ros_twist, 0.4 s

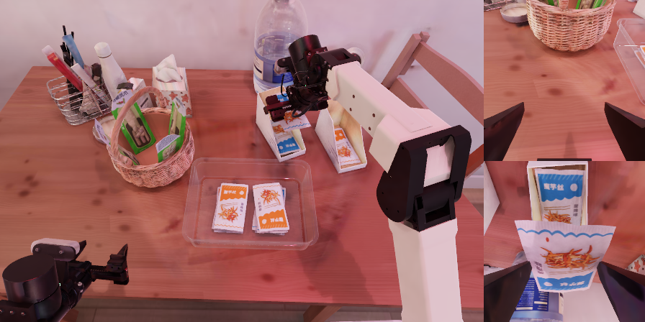R 536 -134 146, 46 14 -87, -30 95 -1, 69. L 216 271 91, 81 -14 -57, -13 -99 6, 88. Camera -20 0 696, 59 -2 -80, -3 -100 0

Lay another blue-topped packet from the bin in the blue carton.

right_twist: {linear: {x: 0.062, y: 0.002, z: -0.022}, angular: {x: 0.02, y: -0.01, z: 0.08}}
right_gripper: {position: 0.050}
left_twist: {linear: {x: 0.000, y: 0.000, z: 0.000}, angular: {x: 0.00, y: 0.00, z: 0.00}}
left_gripper: {position: 0.088}
